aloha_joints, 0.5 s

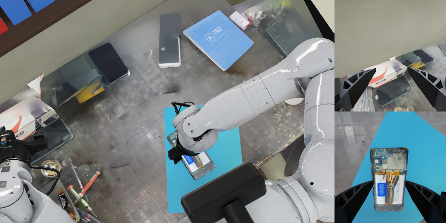R joints -24 -52 -20 -116 144 8 -70, 235 -75 18, 0 0 -100, 10 -100 0, 74. L joints 91 -82 -118 -118 28 51 -63, 470 320 197, 80 -19 -57, -25 -97 -4, 90. Camera 49 102 1249, 26 -13 -96, -46 -89 0
[1.591, -1.436, -2.053, -2.055, 0.491, 0.893, -1.091, 1.00, -0.413, -0.908, -0.348, -2.016, 2.509, 0.142, -1.219, 0.82]

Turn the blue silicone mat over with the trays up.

[1.628, -1.403, -1.968, -2.040, 0.510, 0.756, -1.231, 0.91, -0.413, -0.908, -0.348, -2.017, 2.509, 0.142, -1.219, 0.70]
